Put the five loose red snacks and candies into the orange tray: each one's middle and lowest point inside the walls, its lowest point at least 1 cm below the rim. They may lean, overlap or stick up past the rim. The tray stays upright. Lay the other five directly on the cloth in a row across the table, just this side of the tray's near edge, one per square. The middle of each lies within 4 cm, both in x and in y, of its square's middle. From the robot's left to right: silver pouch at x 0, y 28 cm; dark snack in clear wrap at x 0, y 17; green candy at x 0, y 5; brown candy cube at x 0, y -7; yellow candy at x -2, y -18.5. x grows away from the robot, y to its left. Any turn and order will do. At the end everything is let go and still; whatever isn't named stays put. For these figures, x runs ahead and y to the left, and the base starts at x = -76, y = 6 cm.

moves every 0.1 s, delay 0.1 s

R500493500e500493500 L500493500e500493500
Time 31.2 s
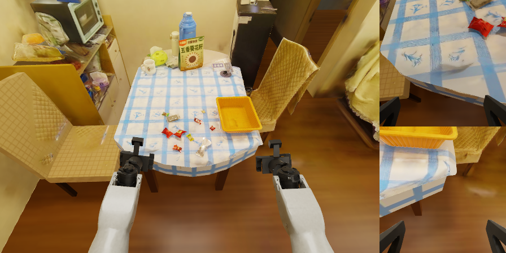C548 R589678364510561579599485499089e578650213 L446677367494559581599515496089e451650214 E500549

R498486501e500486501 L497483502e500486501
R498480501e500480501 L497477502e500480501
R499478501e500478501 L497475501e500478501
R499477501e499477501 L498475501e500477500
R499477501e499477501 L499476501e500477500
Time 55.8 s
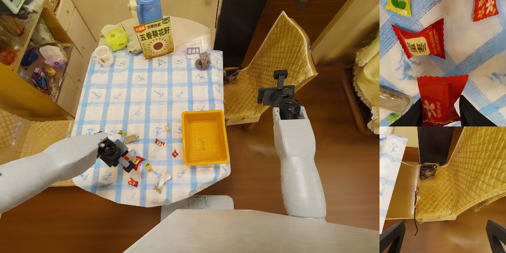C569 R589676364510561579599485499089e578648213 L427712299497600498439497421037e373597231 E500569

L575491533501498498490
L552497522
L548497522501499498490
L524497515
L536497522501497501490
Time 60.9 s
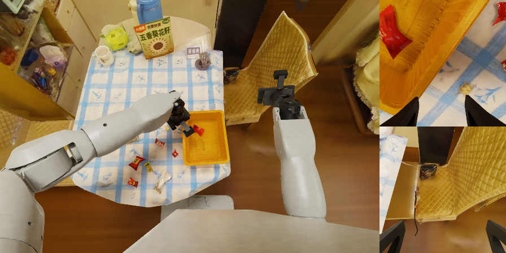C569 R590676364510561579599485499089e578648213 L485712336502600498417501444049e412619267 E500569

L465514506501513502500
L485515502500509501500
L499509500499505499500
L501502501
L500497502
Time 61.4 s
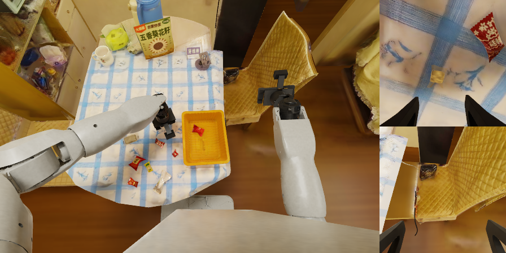C569 R589676364510561579599485499089e578648213 L471720337500600498408499460049e406616266 E500569

L499496503
L499497503
L499498502
L499498501
hold
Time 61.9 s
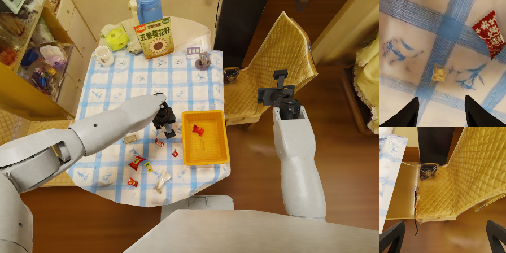C569 R589676364510561579599485499089e578648213 L471719338500600499408499460049e407616267 E500569

hold
L501507501500507500496
L502516503501514501500
L501521503501515501500
L504522500499513500500
L503520500499507500500
L501520502
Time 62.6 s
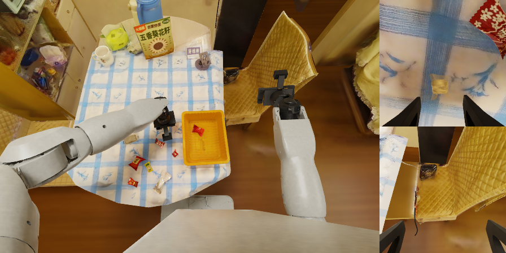C569 R589676364510561579599485499089e578648213 L471729339500600499402499480045e411617269 E500569

L502515500
L502511498
L501506498
L502503497
L502501497
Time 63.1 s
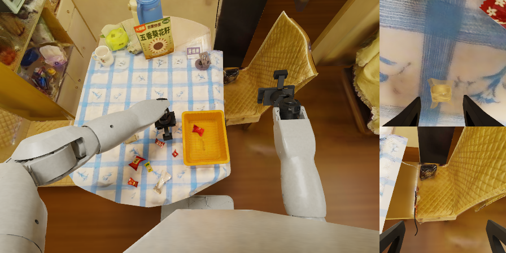C569 R589676364510561579599485499089e578648213 L472732341500600500402500479045e414618270 E500569

L501501497
L500501497
L501501498
L501501497
L501500498
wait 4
L500498498
L501497497
L499498496
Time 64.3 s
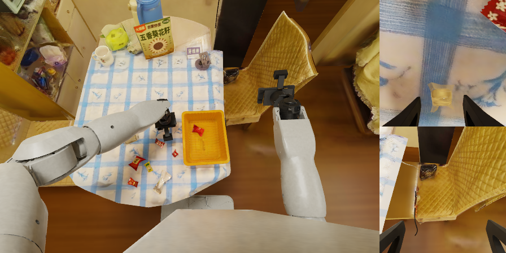C569 R589676364510561579599485499089e578648213 L472733340500600500402500480045e415618270 E500569

L499497496
L496498498
L494498500
L495499501
L496499501
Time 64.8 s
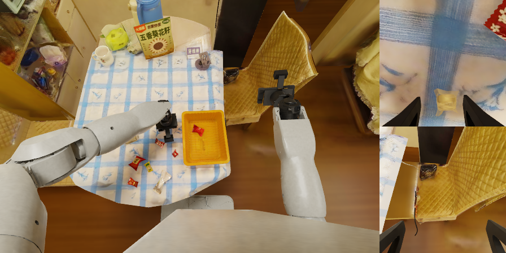C569 R589676364510561579599485499089e578648213 L474732338501600499402500481045e414619269 E500569

L496498501
L496498501
L496499501
L498499501
hold
hold
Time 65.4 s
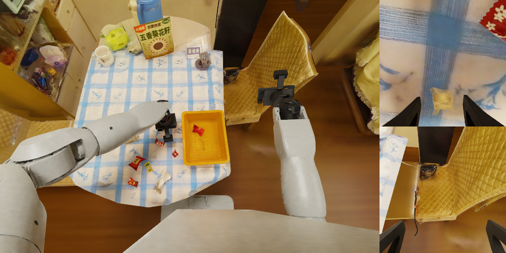C569 R589676364510561579599485499089e578648213 L473732339500600500402500480045e414618269 E500569

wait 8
L500498500500500500460
L500498500500500500460
L500499500500500500471
L500499500500500500481
L500499500500500500481
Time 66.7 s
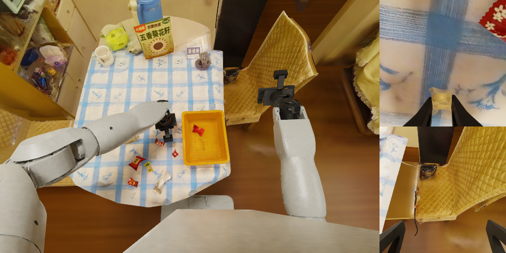C569 R589676364510561579599485499089e578648213 L472732339500600500402500480020e412618269 E500569

L500499500500500500481
L500486500
L501473499
L502457494502504499490
L500447490503508500490
L503445475504510501490
L508449463504510501490
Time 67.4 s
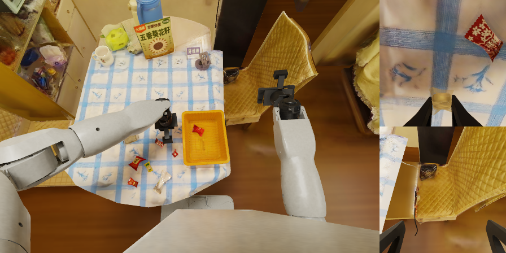C569 R589676364510561579599485499089e578648213 L475714332499600502401499489020e403613266 E500569

L515465448503511499490
L517481438503511500490
L518495430502510500490
L519502427501510500490
L518509431502510500490
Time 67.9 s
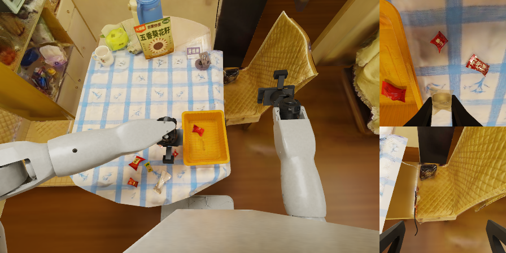C569 R589676364510561579599485499089e578648213 L484704304500600509400500507020e393610257 E500569

L519514436502510499490
L517529447502511499490
L514542457502511499490
L508545478502510499490e514520483
L505542491502509499490e514518485
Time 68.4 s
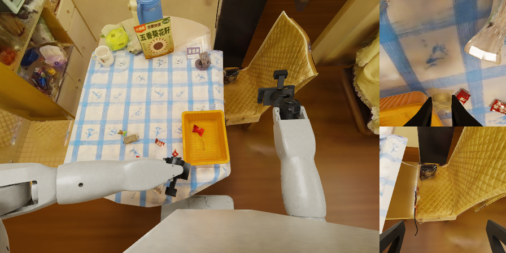C569 R589676364510561579599485499089e578648213 L491719280504599513403500526020e394616249 E500569

L501533498501506500490
L500525496500503501490
L501515499
L504509501e506508490
L503504499e504506490
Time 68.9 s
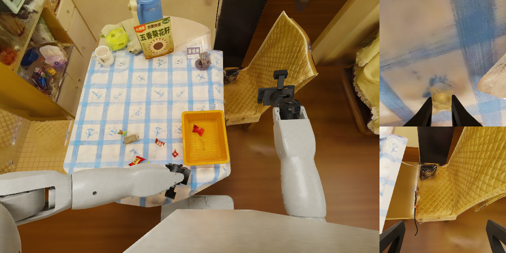C569 R589676364510561579599485499089e578648213 L490730281504599516405499531020e398621246 E500569

L502503493
L501502491
L501500497
L501500498
L501499498
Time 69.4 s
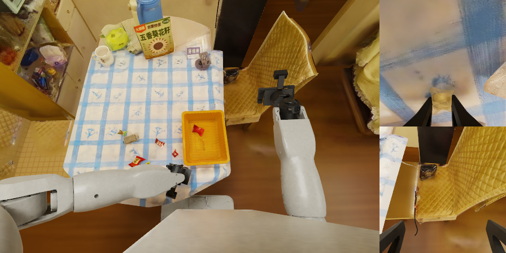C569 R589676364510561579599485499089e578648213 L490731281504599516405499531020e399622244 E500569

hold
hold
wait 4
L500499500500500500531
L500499500500500500531
L499487500500500500526
